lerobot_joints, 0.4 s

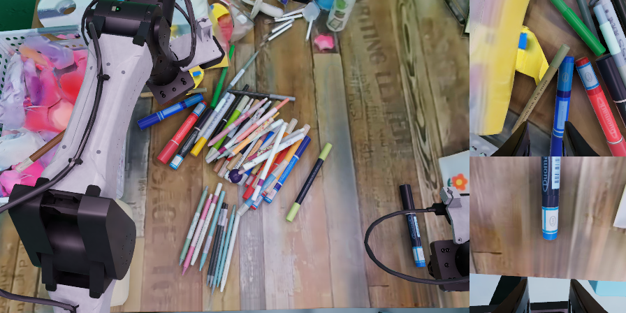R joints -32 67 43 -67 0 -27, 138 -313 86, -2 2 -100, -8 -100 -2, 29. L joints -17 145 140 -72 2 50, 515 65 89, 21 -10 -97, -91 -39 -16, 26. Camera 157 8 723, 31 -5 -95, -15 -99 0
{"right_j1.pos": -31.6, "right_j2.pos": 67.4, "right_j3.pos": 42.9, "right_j4.pos": -66.8, "right_j5.pos": -0.2, "right_j6.pos": -26.6, "right_grip.pos": 29, "left_j1.pos": -17.2, "left_j2.pos": 144.6, "left_j3.pos": 140.0, "left_j4.pos": -71.8, "left_j5.pos": 2.1, "left_j6.pos": 50.2, "left_grip.pos": 26}

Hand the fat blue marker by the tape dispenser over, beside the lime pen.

{"right_j1.pos": -31.6, "right_j2.pos": 67.0, "right_j3.pos": 43.8, "right_j4.pos": -67.2, "right_j5.pos": -0.2, "right_j6.pos": -26.6, "right_grip.pos": 30, "left_j1.pos": -17.0, "left_j2.pos": 144.4, "left_j3.pos": 135.0, "left_j4.pos": -67.5, "left_j5.pos": 0.3, "left_j6.pos": 48.3, "left_grip.pos": 27}
